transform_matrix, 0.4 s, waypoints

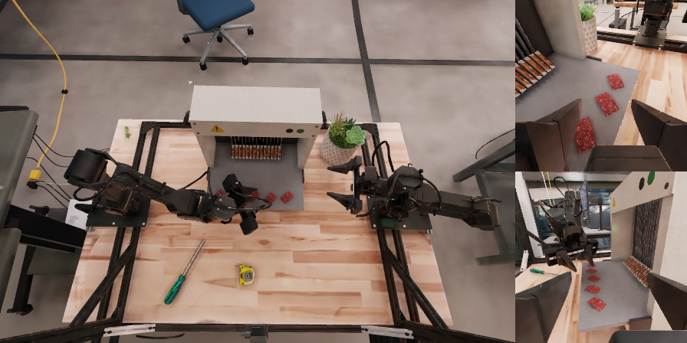R 42 -218 208, 16 99 0, 99 -16 -5, 80. L 8 3 132, 39 -80 -46, -91 -42 -5, 54. Camera -257 7 932, 41 0 -91, 1 -100 1
right matrix: 0.051 0.986 0.160 0.042 -0.004 -0.160 0.987 -0.218 0.999 -0.051 -0.005 0.208; gripper: 0.080
left matrix: 0.155 -0.906 0.395 0.008 -0.436 -0.421 -0.795 0.003 0.886 -0.049 -0.460 0.132; gripper: 0.054

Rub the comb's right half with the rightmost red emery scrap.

left matrix: 0.334 -0.814 0.475 0.017 -0.478 -0.581 -0.659 -0.058 0.812 -0.006 -0.583 0.116; gripper: 0.046
